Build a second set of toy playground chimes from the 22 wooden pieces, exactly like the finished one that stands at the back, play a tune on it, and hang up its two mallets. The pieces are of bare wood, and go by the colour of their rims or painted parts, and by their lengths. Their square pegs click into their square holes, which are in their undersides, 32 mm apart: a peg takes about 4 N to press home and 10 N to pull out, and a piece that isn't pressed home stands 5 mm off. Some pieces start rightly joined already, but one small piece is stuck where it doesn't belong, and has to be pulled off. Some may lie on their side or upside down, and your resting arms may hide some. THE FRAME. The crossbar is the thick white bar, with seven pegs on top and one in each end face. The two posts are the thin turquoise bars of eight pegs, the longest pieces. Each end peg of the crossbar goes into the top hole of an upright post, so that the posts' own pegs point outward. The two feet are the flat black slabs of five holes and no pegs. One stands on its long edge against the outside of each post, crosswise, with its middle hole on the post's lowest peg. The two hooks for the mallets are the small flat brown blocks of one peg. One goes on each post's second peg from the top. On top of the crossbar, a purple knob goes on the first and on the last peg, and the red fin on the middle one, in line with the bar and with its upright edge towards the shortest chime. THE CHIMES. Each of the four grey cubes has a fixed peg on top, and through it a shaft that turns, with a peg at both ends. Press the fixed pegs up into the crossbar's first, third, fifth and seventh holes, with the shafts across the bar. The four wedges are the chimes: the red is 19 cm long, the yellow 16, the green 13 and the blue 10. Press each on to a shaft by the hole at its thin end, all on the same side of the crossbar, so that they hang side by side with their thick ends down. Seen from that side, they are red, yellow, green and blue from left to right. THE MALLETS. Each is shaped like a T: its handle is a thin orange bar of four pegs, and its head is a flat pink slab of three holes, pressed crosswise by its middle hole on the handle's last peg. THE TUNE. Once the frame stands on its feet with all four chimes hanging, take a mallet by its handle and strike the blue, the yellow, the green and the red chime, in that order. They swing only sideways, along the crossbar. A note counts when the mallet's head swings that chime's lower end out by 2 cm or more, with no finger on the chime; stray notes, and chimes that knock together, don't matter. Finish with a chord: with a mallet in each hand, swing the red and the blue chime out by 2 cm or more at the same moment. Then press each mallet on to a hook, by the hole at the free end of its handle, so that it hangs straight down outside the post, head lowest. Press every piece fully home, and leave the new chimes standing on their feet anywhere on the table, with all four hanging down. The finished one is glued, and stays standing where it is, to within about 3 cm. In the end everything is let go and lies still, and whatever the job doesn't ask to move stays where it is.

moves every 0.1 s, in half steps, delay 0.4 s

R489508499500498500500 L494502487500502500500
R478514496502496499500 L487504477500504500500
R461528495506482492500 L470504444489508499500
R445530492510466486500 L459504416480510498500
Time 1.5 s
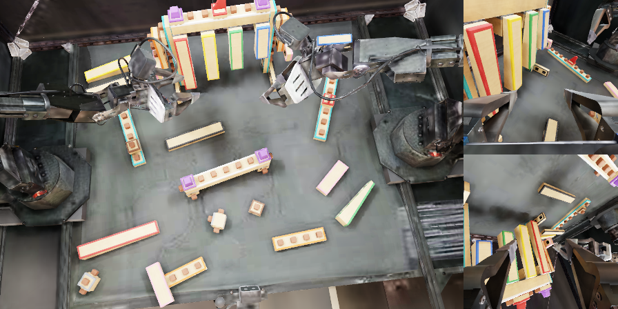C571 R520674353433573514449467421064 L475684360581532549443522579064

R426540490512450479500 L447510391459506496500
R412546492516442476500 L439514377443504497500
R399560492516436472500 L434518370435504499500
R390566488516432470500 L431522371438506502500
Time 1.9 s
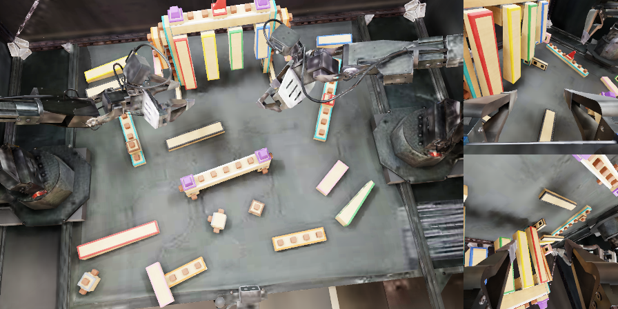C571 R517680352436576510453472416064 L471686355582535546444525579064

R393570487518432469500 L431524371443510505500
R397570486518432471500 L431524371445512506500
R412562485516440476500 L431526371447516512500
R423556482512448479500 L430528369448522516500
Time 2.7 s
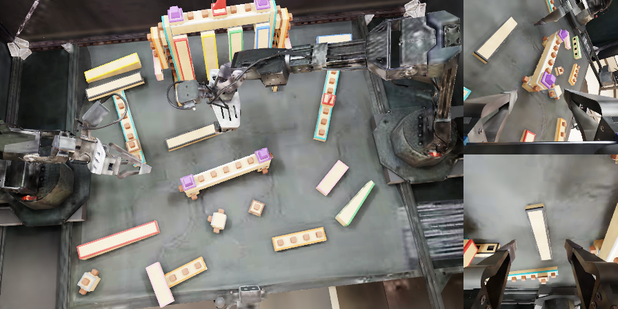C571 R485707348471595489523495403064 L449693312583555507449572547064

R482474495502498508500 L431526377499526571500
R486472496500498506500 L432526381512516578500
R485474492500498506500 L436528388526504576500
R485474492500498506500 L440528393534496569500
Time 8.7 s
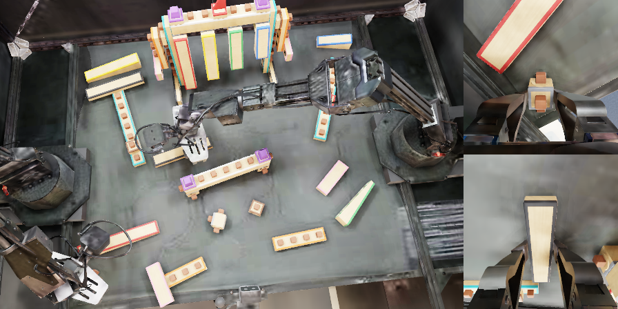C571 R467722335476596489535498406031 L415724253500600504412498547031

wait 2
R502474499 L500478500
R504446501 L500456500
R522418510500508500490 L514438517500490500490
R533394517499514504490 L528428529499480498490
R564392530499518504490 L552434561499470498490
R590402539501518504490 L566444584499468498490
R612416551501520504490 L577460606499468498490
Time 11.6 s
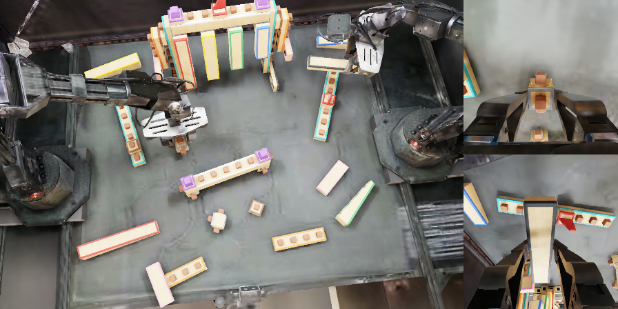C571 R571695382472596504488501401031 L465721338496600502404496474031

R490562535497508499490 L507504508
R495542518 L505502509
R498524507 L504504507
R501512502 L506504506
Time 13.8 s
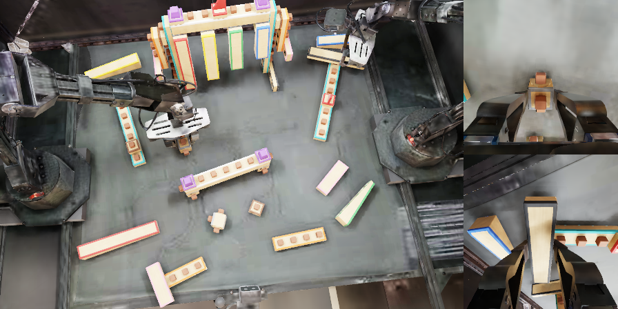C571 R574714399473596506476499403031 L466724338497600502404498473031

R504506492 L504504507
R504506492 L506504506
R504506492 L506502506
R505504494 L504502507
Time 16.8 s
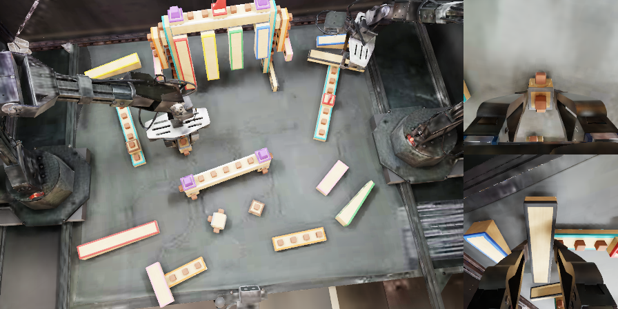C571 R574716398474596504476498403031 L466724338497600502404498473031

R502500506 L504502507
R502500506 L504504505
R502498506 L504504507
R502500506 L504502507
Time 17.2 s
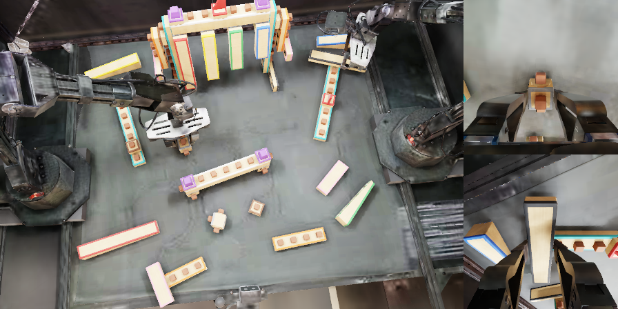C571 R575716398474596504476497403031 L466724338497600502404498473031

R502498506 L504502507
R501498504 L504504507
R502498506 L502504508
R501500504 L504502507
R499502504 L504502507
R501504504 L504504507
R501506504 L504502507
R501508504 L504502507
R501510504 L505502509
R501510504 L504502507
R501508502 L504502507
R502508499 L504502507
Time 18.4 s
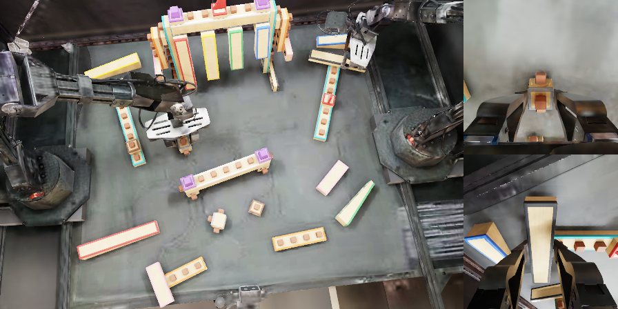C571 R575716398474596504476498403031 L466724338497600502404498473031

R502508499 L504502507
R502508499 L504502507
R503508501 L504502507
R503508501 L504502507
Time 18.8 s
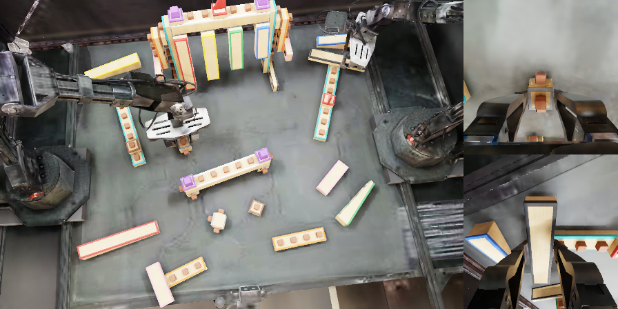C571 R575716398474596505475498403031 L466724338497600502404498473031

R504510499 L506502506
R501504496 L504502507
R499500496 L504502507
L504504507
L504502507
L504502507
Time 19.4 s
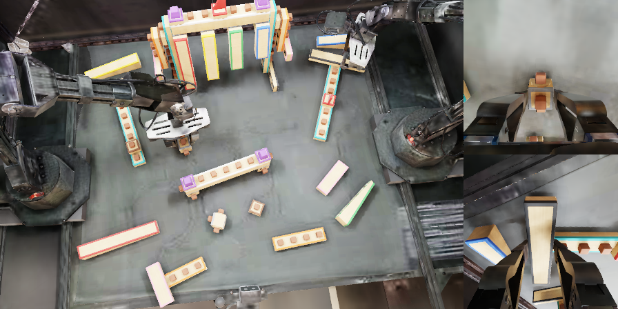C571 R575717399474597505475498403031 L466724338497600502404498473031

L504502507
L502504508
L504504507
L502504508
R502506499 L504504505
R501512497 L504504507
R501512497497500499490 L504502507
R503512495 L504502507
R504512492 L504504507
R504514492 L506502506
R504512492 L506502506
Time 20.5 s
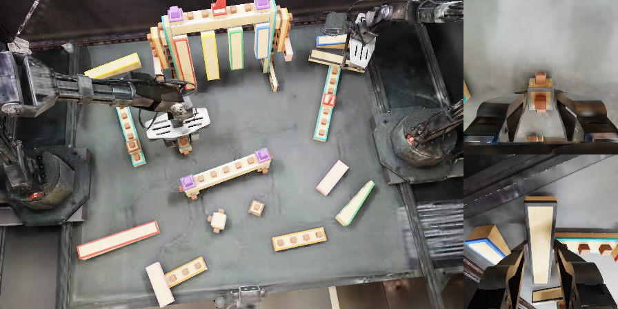C571 R575718399474596505475498403031 L466724338497600502404498473031

R504512492495504497490 L504502507
R505512490495508497490 L504502507
R504510492495498497490 L504502507
R505510494497486497490 L504502507
R503508497497492499490 L504502507
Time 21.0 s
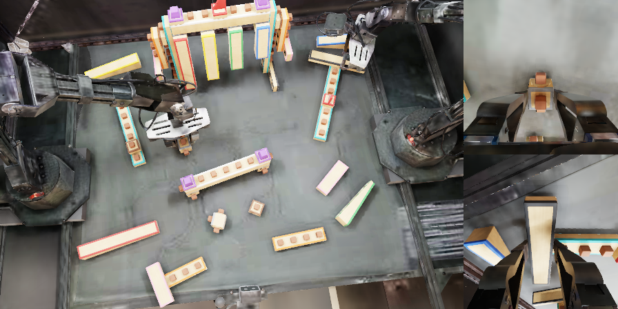C571 R575718399474596505475498403031 L466724338497600502404498473031

R503508495496504499490 L504502507
R501508496496506499490 L504504507
R503508495 L504502507
R503508495 L504502507
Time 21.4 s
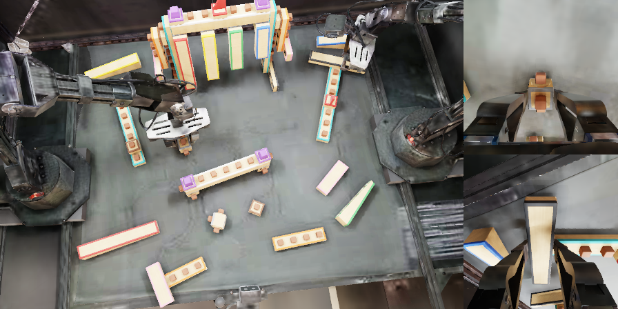C571 R576719398475597504477498403031 L466724338497600502404498473031

R503510495 L504502507
R503510495 L504502507
R501508497 L504502507
R501508496 L504502507
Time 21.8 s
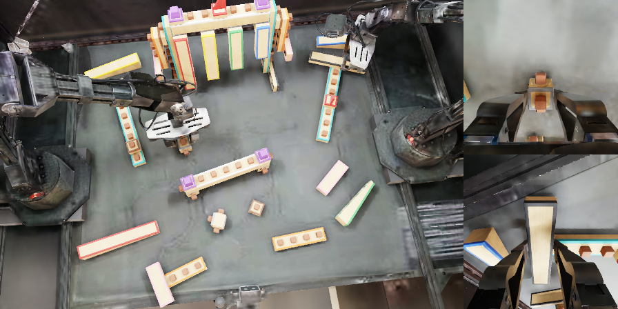C571 R576719398475597504476498403031 L466724338497600502404498473031

R503508495 L504502507
R503506497497502499490 L501500504
R501506497 L498496501
R501502497497500499490 L498496501500498500534
R502500499 L500496500500498500534
R503500501500500500519 L498496501500500500529
R501498502500500500519 L500496500500500500510
R499498503500500500517 L500484500
L501470502
R503486503 L504448501499502498500
R507474502 L508428504501506497500
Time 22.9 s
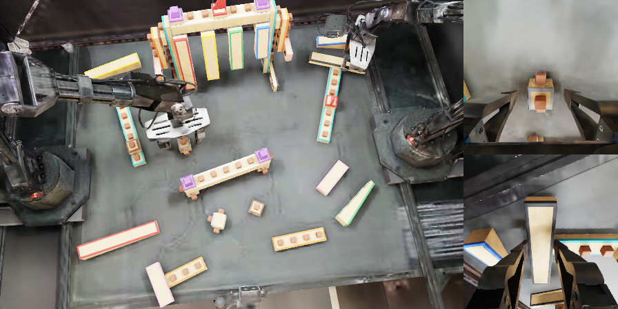C571 R576719398475597504477498403040 L466724338497600502404498473063

R510450497 L518428498503526495500
R511434496504502501500 L527434492503546495500
R503436470509496503500 L541440477502564493500
R495446443514490506500 L551438463500574494500
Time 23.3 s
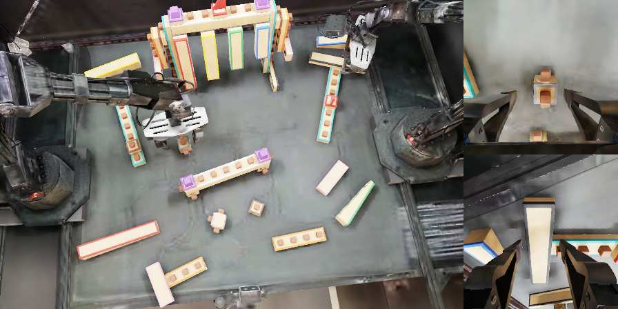C571 R576718397475597503477497403049 L464720338495600501404495473063

R487464404511482503514 L564440449500580494500
R479474379509476501514 L571444440501582496500
R473484366508464500508 L576458435501584496500
R473490360509456501500 L575470433501586496500
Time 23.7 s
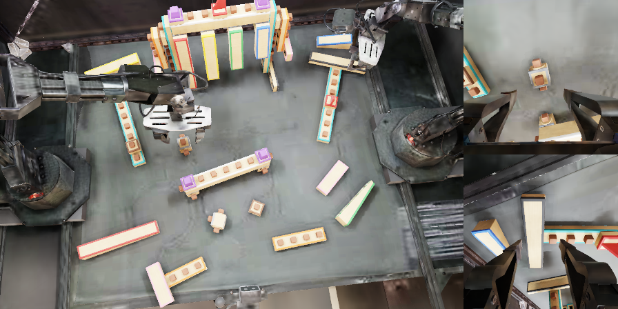C571 R578708393474596505478500402049 L468711336496600502400496502063

R473500358506446500500 L571482438501582496500
R475504357504440499500 L566490444501578496500
R475510357500432492500 L552502457501572496500
R475512359500426485500 L544506466501564496500
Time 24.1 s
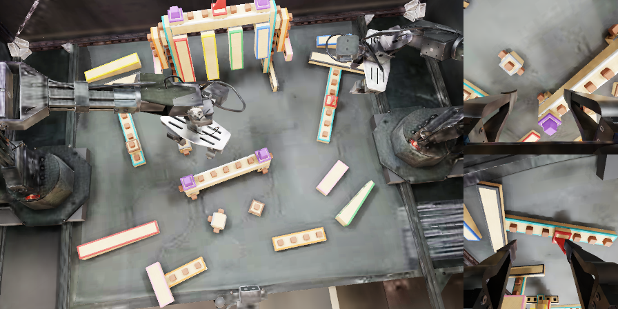C571 R574703372471595507494506400063 L480704326499600502414498551063

R476518363501430477500 L531518480501548496500
R476522367503434470500 L525526486501536496500
R471520386508444470500 L519516492503520495500
R472524398510454472500 L513502494501508496500
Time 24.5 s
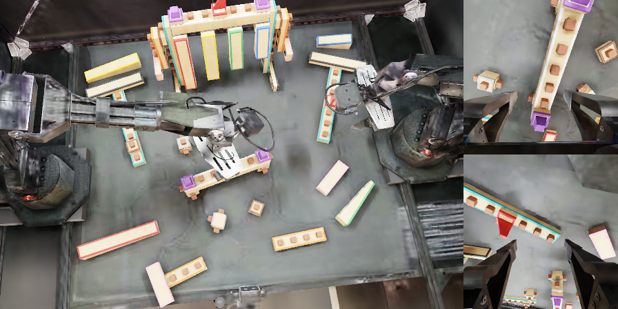C571 R569703347471596499532508405063 L489704317500600502448499585063

R477536425510468478500 L509496495
R481546445509478482500 L507494496
R483530472506488492500 L507494496
R485512486503496497500 L506494494
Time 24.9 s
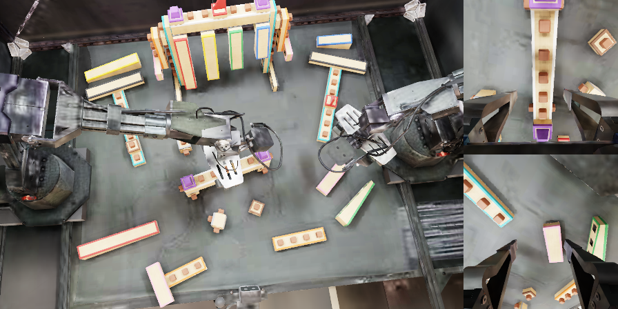C571 R566707325490599493566501425063 L492709315502600502464499593063

R487502493 L506496494
R488500495 L506494494
R488498495 L506496498
R488498495 L506494500
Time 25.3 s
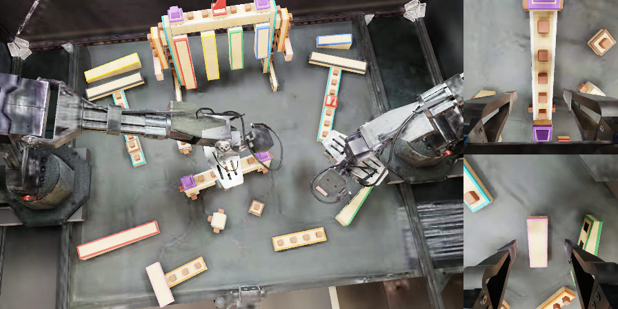C571 R564714316501600497575497434063 L492709315502600502465499594063

R492498496 L504496501
R495498497
hold
hold
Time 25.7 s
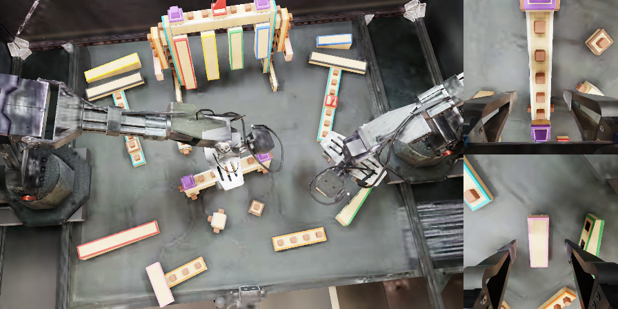C571 R564714316502600498575497434063 L492708314502600502466499594063

hold
hold
R500510500 L498508501
R500518500 L500516500
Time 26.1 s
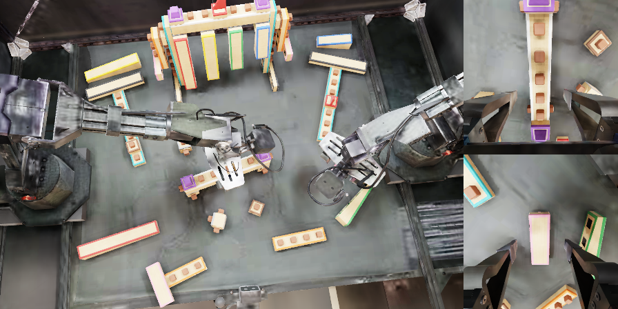C571 R563714316501600498575498434063 L493708314503600502466499594063

R500526500 L500526500
R504530501 L496534499
R509528503 L490534501
R512526505 L487532500
R512524505 L487530500
R512524505 L489528499
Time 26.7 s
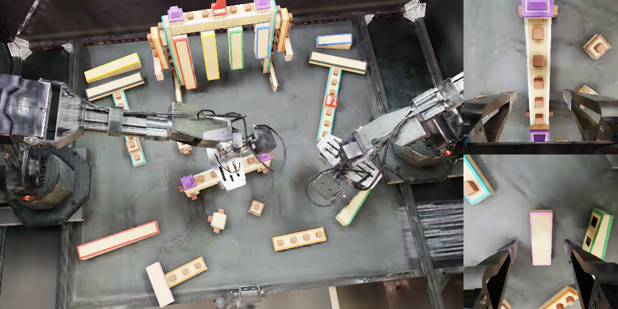C571 R561716315500600497575498434063 L494710314505600502466500594063

R509522503 L487528500
R512520505 L487526498
R512514505501500497488 L487520500501500504488
R513508507501500497488 L489516499501500502488
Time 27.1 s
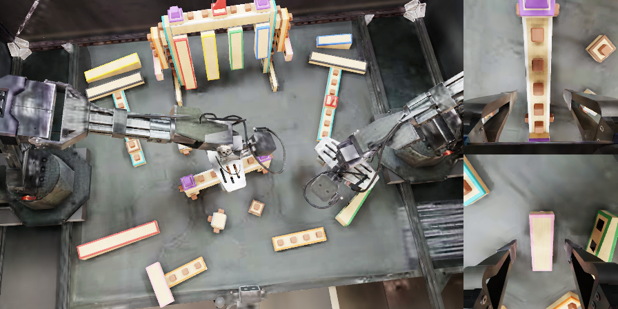C571 R561720315500600497575498434063 L494713314505600502465500594063

R514506506501500497493 L487512500501500504492
R514506506 L489510499
R512506505 L487510500
R508502504 L490510501
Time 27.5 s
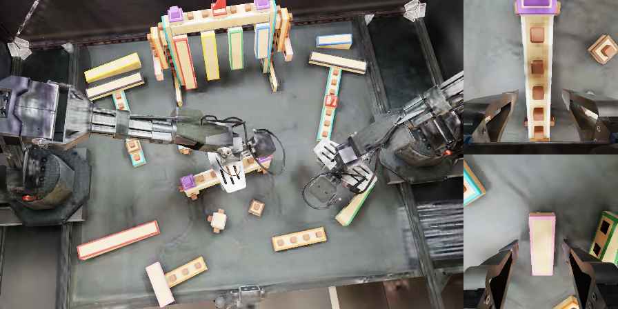C571 R561722315500600497575498434055 L494715314505600502465500594056

R505502503 L491508499
R503500501500500500488 L493506498499500503489
R500500500500500500488 L496502499498500501489
R497498499498500501493 L498502501500500500493
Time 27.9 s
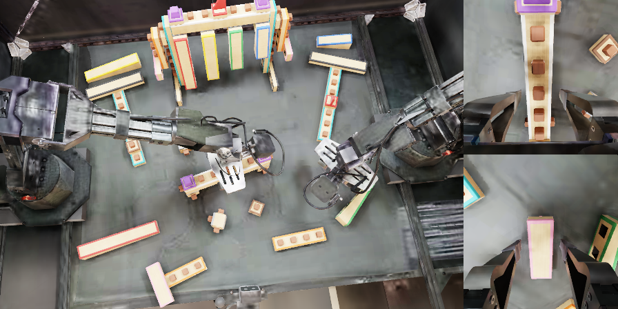C571 R562722315500600497575498434052 L494716314505600502466499594052

hold
hold
hold
R501500502500500500460 L501498502500500500460
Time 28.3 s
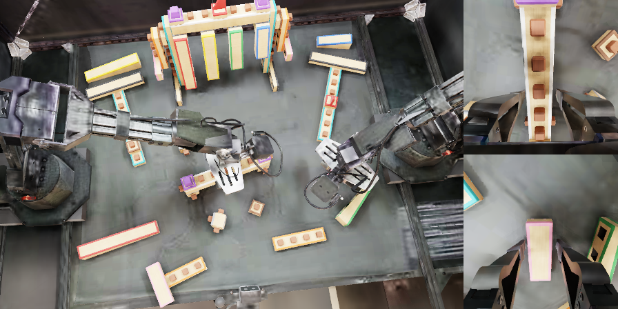C571 R563722316501600498575498434040 L493717314503600502466499594042

R501500502500500500460 L501500502500500500460
R501500502500500500470 L500500500500500500470
R500500500500500500470 L499500503500500500470
R500500500500500500470 L500500500500500500470
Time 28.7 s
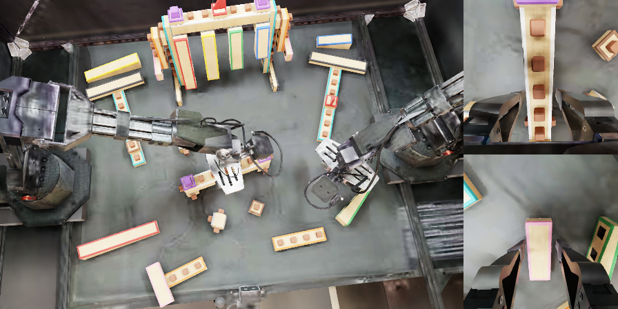C571 R563722315501600497575497434036 L493717314503600502466499594036

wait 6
R498488501 L500486500
R501476502 L500472500
R496454495500490500490 L494448508
R489438485501482502490 L491424519499502496490
R474432458499464503490 L474418546500504494490
R467434433499448503490 L457426572500504492490
